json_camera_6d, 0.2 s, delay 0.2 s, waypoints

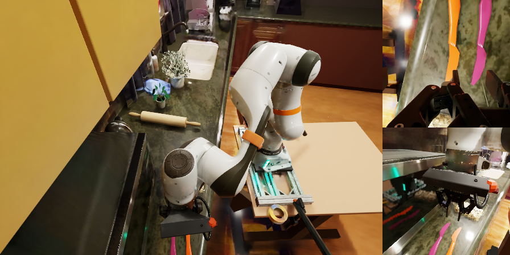R -34 315 702, -2 69 72, -99 5 -8, 40. Camera 841, 0 -69 -73
{"arm": {"position": [-0.034, 0.315, 0.702], "rotation": [0.097, 0.721, -0.686, -0.995, 0.054, -0.084], "gripper": 0.040}}

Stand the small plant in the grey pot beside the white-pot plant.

{"arm": {"position": [-0.047, 0.201, 0.800], "rotation": [0.148, 0.770, -0.621, -0.988, 0.093, -0.120], "gripper": 0.039}}
